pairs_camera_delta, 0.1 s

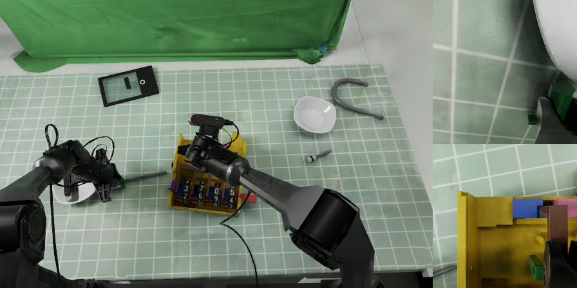R -19 25 838, 3 5 100, 99 12 -4, 15. L -282 108 886, 19 37 91, -23 -88 41, 16. Camera 860, 0 -44 -90

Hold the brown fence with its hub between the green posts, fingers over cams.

R: position x=+3 y=+9 z=+18 rotation rx=-1.0 ry=+0.6 rz=+0.1 grip=-15 | L: grip=-16
